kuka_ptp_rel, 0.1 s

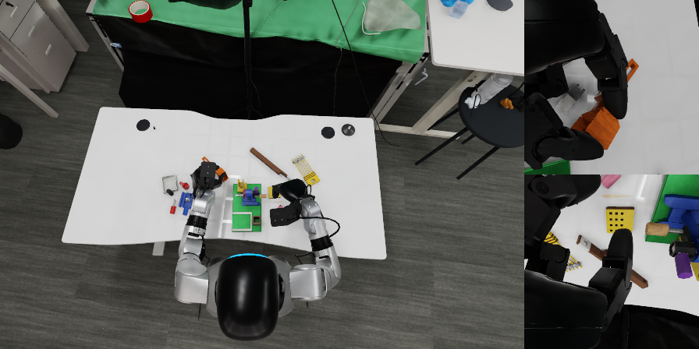R joints -6 -29 10 -14 -43 -2 35, 268 -98 102, -9 26 -96, 82 57 7, 41, tips 3 60 135, 0 110 130, -42 45 65. L joints -27 14 -11 20 -20 44 33, 394 120 85, 46 -69 -56, -73 -65 21, 27, tips 14 -67 126, 13 -102 132, -36 -43 61. Camera -3 -33 1091, 36 0 -93, -2 -100 0

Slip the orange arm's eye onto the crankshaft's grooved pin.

R: GRIP(47.3)
L: PTP_REL {A1 0.04, A2 0.04, A3 -0.01, A4 0.06, A5 0.00, A6 -0.08, A7 -0.06}
L: GRIP(0.0)
